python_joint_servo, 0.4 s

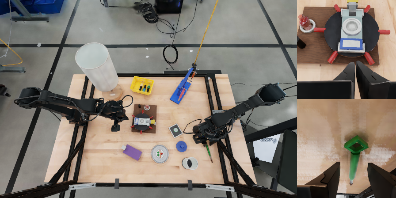R joints 24 69 17 -28 -33 106, -149 -351 19, -53 -10 -84, 19 -98 0, 31. L joints 1 70 32 -12 0 1, -7 147 101, -2 -65 -76, -100 2 1, 0. Camera -253 6 932, 41 1 -91, 1 -100 -1
right.servo_j([0.426, 1.206, 0.298, -0.495, -0.571, 1.855])
right.gripper.move(0.031)
left.servo_j([0.009, 1.226, 0.556, -0.201, 0.009, 0.016])
left.gripper.move(0.000)

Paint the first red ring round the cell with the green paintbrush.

right.servo_j([0.434, 1.214, 0.292, -0.476, -0.570, 1.865])
right.gripper.move(0.000)
